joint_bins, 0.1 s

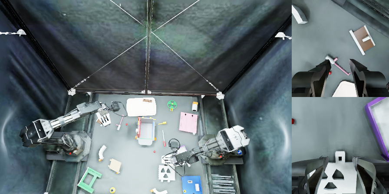R joints 17 3 41 -3 40 112, -94 -169 29, 0 9 -100, -4 -99 -9, 46. L joints 35 -17 31 0 75 4, 146 269 170, 0 0 -100, 87 50 0, 33. Camera -212 12 1254, 44 -1 -90, 2 -100 2

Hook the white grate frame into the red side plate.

128 130 128 128 125 128 182 128 128 128 128 128 128 132
